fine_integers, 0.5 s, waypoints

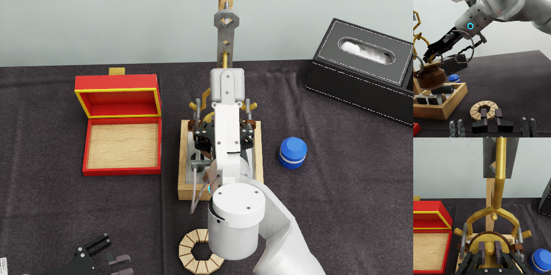R 574 -8 163, 89 6 -44, 6 -100 0, 15. L 358 136 90, 28 -96 3, -95 -28 -14, 13. Camera 89 13 838, 56 0 -83, 1 -100 0
57366,-766,16340,-26403,-797,-16368,1512,35844,13561,8959,13427,-11576,15315,1311

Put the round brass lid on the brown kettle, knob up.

58694,-956,16366,-26482,-578,-16416,0,35871,13581,8964,13431,-11572,15324,1278
